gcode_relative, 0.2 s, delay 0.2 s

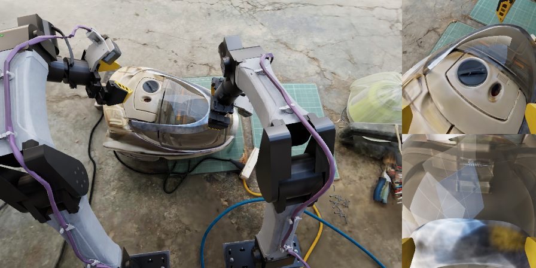R 420 -97 211, 6 29 -96, -98 19 -1, 92. L 475 147 331, 23 -71 -66, -92 -38 9, 93. Camera 104 -21 823, 36 -4 -93, -11 -99 0

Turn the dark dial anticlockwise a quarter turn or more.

T1 G91 G1 X0.0 Y0.0 Z0.0 A0.0 B0.0 C0.0 S93.0
T2 G91 G1 X3.5 Y-12.4 Z-10.7 A3.4 B1.3 C-0.4 S56.4
